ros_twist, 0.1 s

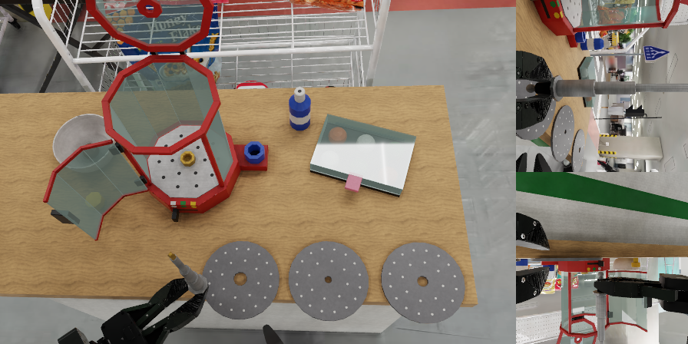R 250 -149 1, 88 48 0, 0 0 100, 23. L 318 -35 55, 62 -78 -6, -79 -62 0, 12. Camera 151 -204 851, 43 8 -90, 1 -100 -9

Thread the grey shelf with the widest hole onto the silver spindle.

right_twist: {linear: {x: 0.119, y: 0.077, z: 0.006}, angular: {x: 0.00, y: 0.00, z: 0.00}}
right_gripper: {position: 0.024}
left_twist: {linear: {x: -0.003, y: -0.001, z: -0.002}, angular: {x: 0.00, y: 0.00, z: 0.00}}
left_gripper: {position: 0.000}
